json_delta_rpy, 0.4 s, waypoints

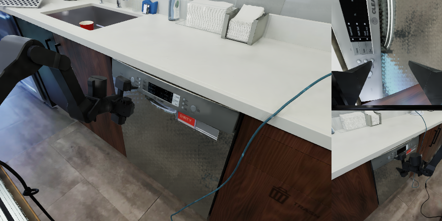R 562 116 -148, 95 1 -31, -31 1 -95, 86. Camera 122 -410 332, 60 49 -63, 64 -77 1

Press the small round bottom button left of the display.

{"arm": {"position": {"x": 7.4, "y": -0.6, "z": -1.2}, "rotation": {"roll": 0.0, "pitch": 0.1, "yaw": 0.1}}}
